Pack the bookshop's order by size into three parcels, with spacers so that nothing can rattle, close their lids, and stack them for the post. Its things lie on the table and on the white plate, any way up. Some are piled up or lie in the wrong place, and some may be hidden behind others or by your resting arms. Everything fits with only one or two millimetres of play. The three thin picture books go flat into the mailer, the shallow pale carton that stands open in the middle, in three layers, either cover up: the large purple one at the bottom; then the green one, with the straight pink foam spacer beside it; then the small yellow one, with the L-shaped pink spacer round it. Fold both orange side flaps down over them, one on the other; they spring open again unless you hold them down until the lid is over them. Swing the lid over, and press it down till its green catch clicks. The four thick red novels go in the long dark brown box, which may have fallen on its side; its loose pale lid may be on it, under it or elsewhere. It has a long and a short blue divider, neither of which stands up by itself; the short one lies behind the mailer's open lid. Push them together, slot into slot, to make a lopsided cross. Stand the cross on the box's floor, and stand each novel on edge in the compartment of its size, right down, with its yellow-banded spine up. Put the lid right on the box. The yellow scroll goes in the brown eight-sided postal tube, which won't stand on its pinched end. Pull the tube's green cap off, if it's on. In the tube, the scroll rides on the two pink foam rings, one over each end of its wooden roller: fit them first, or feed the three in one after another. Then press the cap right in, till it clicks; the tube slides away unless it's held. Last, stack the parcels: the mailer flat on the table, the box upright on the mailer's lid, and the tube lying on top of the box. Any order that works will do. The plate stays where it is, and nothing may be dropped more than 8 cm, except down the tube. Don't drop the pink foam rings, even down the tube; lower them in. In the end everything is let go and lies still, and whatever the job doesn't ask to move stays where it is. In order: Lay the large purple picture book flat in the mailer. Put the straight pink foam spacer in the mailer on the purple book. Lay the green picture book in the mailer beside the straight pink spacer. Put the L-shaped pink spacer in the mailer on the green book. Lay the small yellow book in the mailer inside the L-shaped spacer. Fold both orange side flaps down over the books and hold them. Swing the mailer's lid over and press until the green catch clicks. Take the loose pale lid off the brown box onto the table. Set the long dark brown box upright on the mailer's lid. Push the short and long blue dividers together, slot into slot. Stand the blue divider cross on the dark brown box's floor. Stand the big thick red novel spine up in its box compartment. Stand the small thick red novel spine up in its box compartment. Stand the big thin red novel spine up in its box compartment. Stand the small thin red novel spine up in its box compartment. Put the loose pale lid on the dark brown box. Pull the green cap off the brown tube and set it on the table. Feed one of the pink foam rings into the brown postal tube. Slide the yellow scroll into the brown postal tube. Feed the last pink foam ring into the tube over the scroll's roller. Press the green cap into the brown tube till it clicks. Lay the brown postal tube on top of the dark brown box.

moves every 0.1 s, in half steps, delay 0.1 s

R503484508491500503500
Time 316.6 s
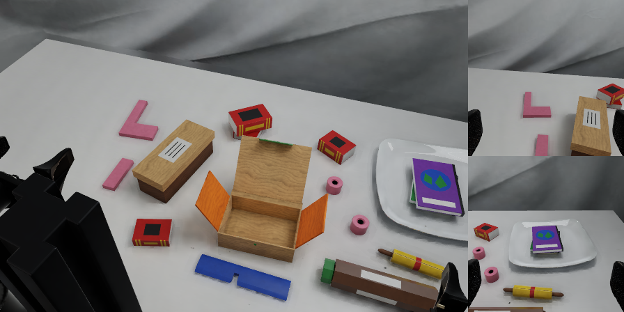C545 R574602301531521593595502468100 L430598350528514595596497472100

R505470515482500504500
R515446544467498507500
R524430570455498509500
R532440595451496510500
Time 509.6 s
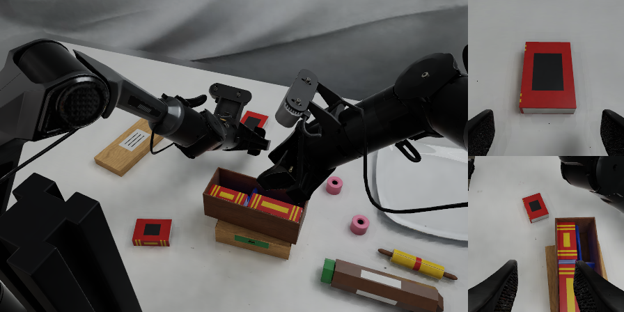C545 R512599342434571522537505593043 L504644407530564570592501460081

R498490507
R498490507
R498490507
R498492507
R498492505
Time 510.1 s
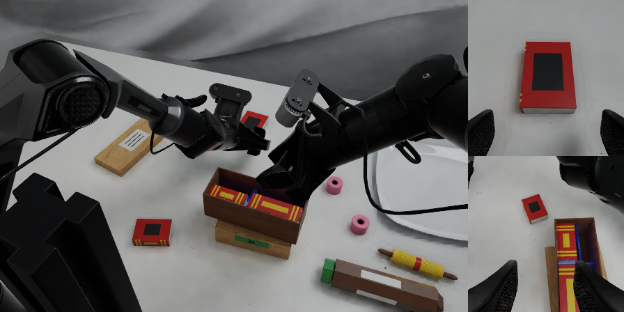C545 R512599342433571523538505592043 L504644407530564570592501460081

R499494503
R499496503
hold
hold
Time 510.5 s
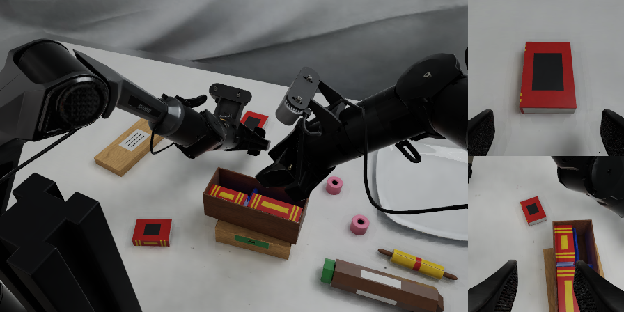C545 R512599343433570524538505592043 L504644407530564570592501460081

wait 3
L507518521
L514534542
L517536549
L516528547
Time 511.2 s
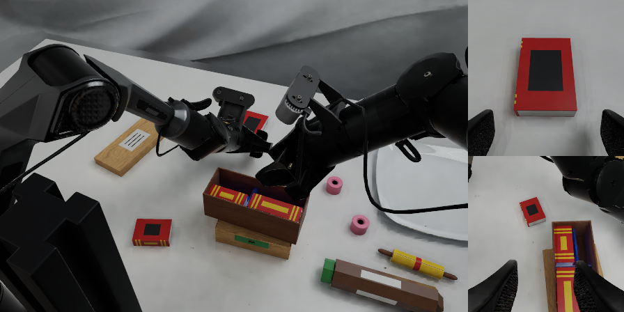C545 R512598343433570524538504592043 L505648410530565570592501460081

L512514534
L510506522
L506500513499502498494
L503496508499502498494
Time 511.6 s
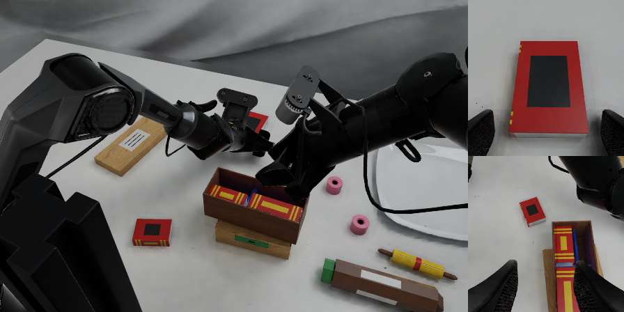C545 R512598343433570524538504592043 L507651414529564571592502460080

L503496508
L502496506
L502496506
L502496506
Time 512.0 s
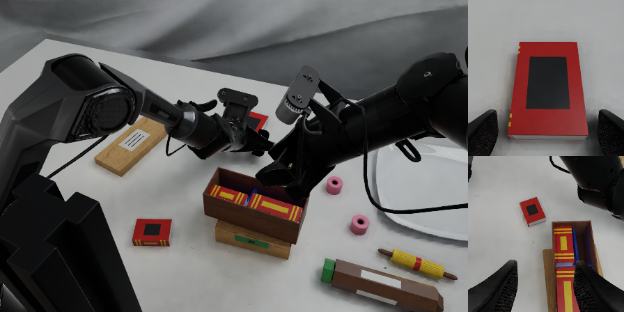C545 R512598343433570524538504592043 L507652414530565570592502460076

L501496504499502498494
L501498502502502499494
hold
hold
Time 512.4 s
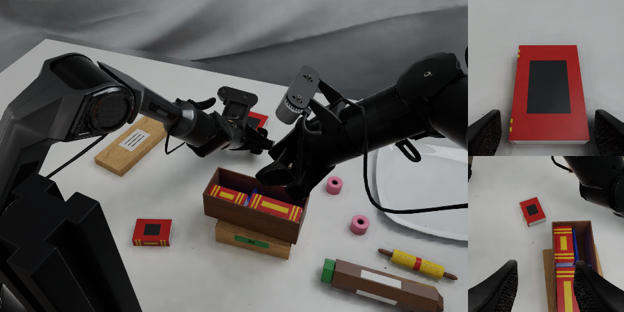C545 R512598343433570524538504592043 L507651415531564570591502459070

hold
hold
L497500499500498500493
L497500499500498500493
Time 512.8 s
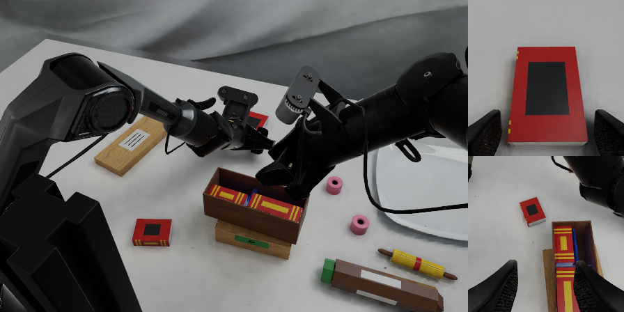C545 R512598343433570524538504592043 L507651415531564570591501459069

hold
hold
hold
hold
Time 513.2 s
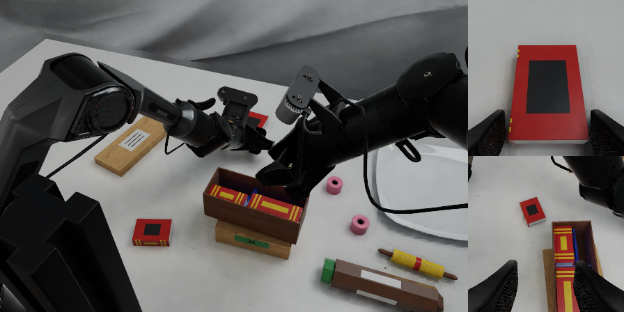C545 R512598343433570524538504592043 L507651415531564570591501459064

L501498502500500500479
L500500500500500500479
L500500500500500500489
L502500499500500500490
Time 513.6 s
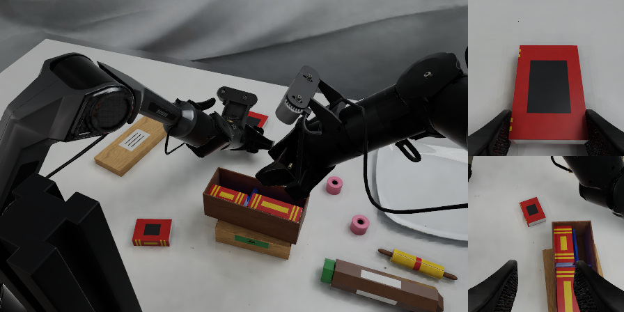C545 R512598343433570524538504592043 L507651415531564570591501459054

L500500500500500500490
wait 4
L500486500
L497474499
L489436487515514514490
L485398475530530526490
L479374469543540534490
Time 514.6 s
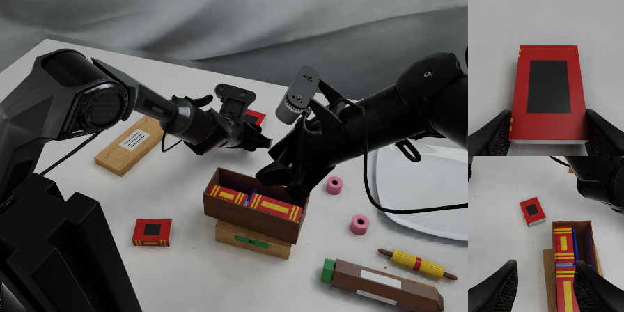C545 R512598343433570524538504592043 L505647414530564571590505458054

L480366465550542536490
L481370456554542534490
L481376450554544534490
L481382443554544534490
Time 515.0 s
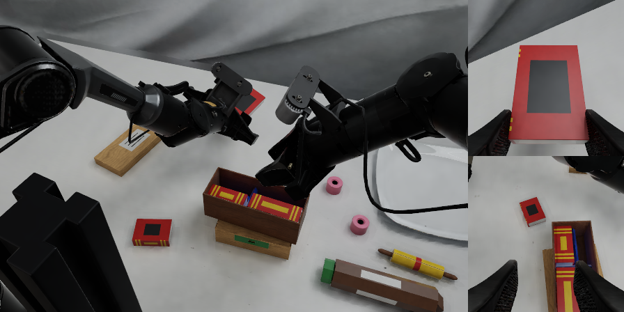C545 R512598343433570524538504592043 L500627408536552578575533443054

L479386439556544534490
L474398435556542534490
L467410433556540534490
L458430432554538534490
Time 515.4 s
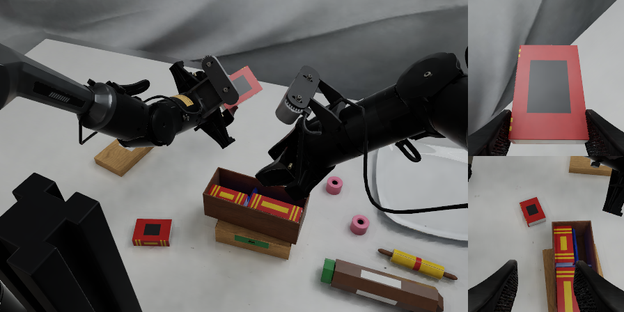C545 R512598343433570524538504592043 L495611398546537580551563441054

L451446432553536537490
L434482438548534543490
L419510447543530547490
L418542452533528548490
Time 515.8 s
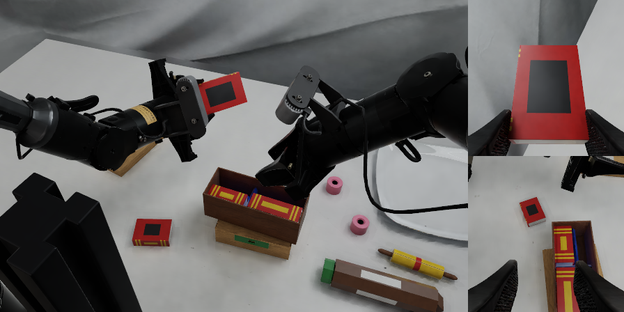C545 R512598343433570524538504592043 L486605386556528578523585453054

L426560451527528548490
L476546436529540541490
L520524421530552532490
L563496413532562521490
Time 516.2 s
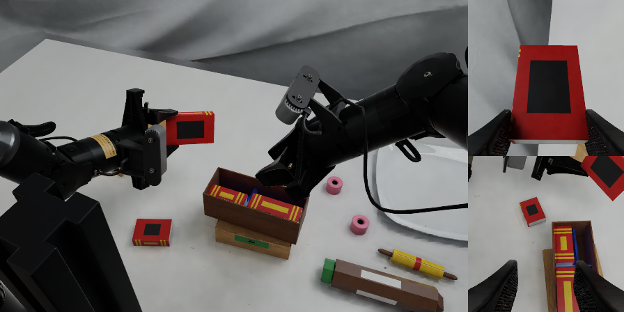C545 R512598343433570524538504592043 L475615377561533572492593464054

L584480406532566512490
L592472399532566506490
L592470392531566504490
L576472402528558501490
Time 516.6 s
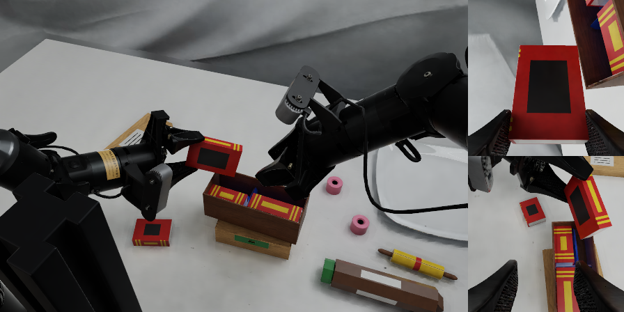C545 R512598343433570524538504592043 L487614362581530551474595485054

L561474414525550498490
L543476439518536496490
L530480458513524495490
L519486476508514497490
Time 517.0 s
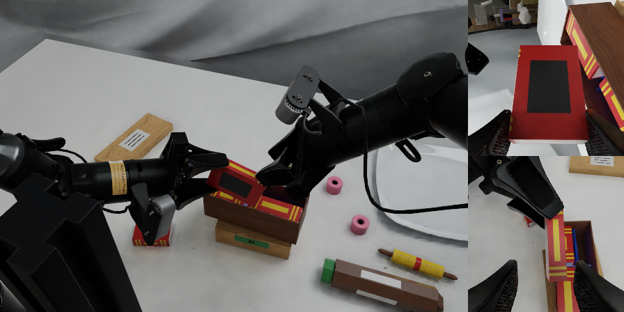C545 R512598343433570524538504592043 L495612349591526532472596503054

L513488487505508496490
L509490495503504497490
L508490497
L508490497
